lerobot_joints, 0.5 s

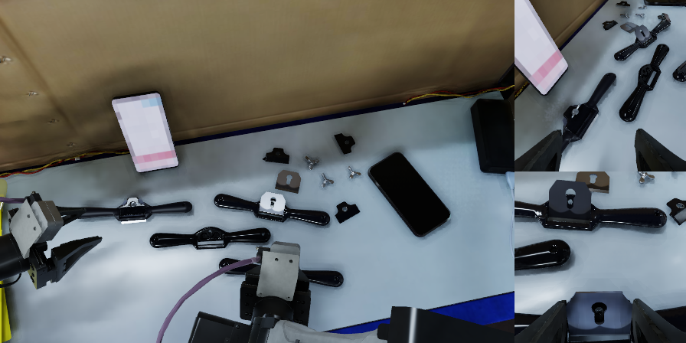R joints 64 113 51 -24 53 80, 251 -16 31, 73 -31 -61, -33 -94 8, 43. L joints 31 118 74 -61 63 107, 354 269 111, 36 -82 -44, -92 -40 1, 49. Camera 112 50 739, 41 -8 -91, -19 -98 0
{"right_j1.pos": 64.2, "right_j2.pos": 113.0, "right_j3.pos": 50.6, "right_j4.pos": -24.1, "right_j5.pos": 52.6, "right_j6.pos": 79.6, "right_grip.pos": 48, "left_j1.pos": 31.4, "left_j2.pos": 118.3, "left_j3.pos": 73.9, "left_j4.pos": -60.9, "left_j5.pos": 62.8, "left_j6.pos": 106.6, "left_grip.pos": 55}

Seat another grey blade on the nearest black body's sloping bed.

{"right_j1.pos": 62.0, "right_j2.pos": 109.1, "right_j3.pos": 48.0, "right_j4.pos": -17.9, "right_j5.pos": 45.5, "right_j6.pos": 73.6, "right_grip.pos": 43, "left_j1.pos": 31.4, "left_j2.pos": 118.3, "left_j3.pos": 73.9, "left_j4.pos": -60.9, "left_j5.pos": 62.8, "left_j6.pos": 106.6, "left_grip.pos": 55}
